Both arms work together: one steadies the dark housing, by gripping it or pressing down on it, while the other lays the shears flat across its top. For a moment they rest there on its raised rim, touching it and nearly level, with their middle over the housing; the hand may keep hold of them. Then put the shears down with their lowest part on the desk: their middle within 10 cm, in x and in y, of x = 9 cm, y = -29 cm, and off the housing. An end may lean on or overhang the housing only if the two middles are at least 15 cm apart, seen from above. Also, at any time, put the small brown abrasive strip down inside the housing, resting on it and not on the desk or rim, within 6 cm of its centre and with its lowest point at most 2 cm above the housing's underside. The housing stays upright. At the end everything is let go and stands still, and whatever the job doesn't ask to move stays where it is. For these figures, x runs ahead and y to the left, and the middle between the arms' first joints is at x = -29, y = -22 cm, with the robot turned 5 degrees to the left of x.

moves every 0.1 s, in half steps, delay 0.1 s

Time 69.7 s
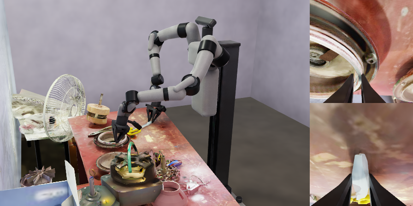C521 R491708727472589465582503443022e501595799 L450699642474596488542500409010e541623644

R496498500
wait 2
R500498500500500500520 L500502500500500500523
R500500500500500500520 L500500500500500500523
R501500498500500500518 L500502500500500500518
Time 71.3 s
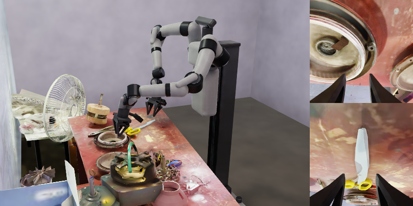C521 R492696728470589465582505443041e506586803 L452687644475596490542501409031e544619640

R512460513e530478528 L507456494
R511488506e515498518 L502480494
R509502503 L503498497
R511502500
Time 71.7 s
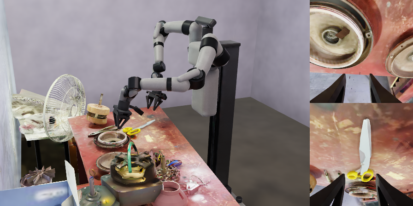C521 R492689730470589465582505442041e511580807 L452679644474596489542501409031e546614638

R509500499
R509500499
R507500498
R504500500
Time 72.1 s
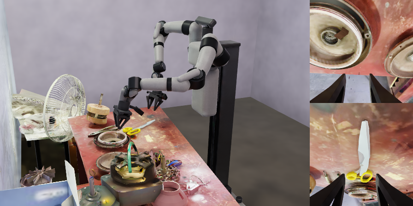C521 R493689730470589465582505443041e511581807 L453679643474596488542500409031e546614638

hold
hold
hold
hold
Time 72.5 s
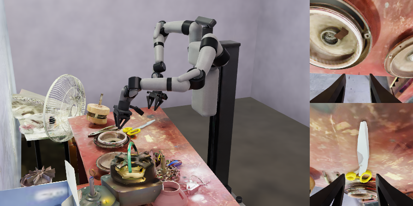C521 R493689730471589465582504443041e511581807 L453679643474596488542500409031e546614638

hold
hold
hold
hold
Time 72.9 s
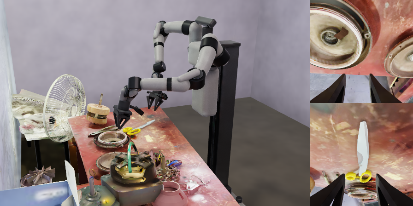C521 R493689730471589465582504443041e511581807 L453679643475596488542500409031e546614638

hold
hold
hold
hold
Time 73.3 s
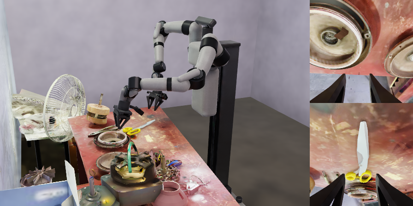C521 R493689730471589465582504443041e511581807 L453679643474596488542500409031e546614638

hold
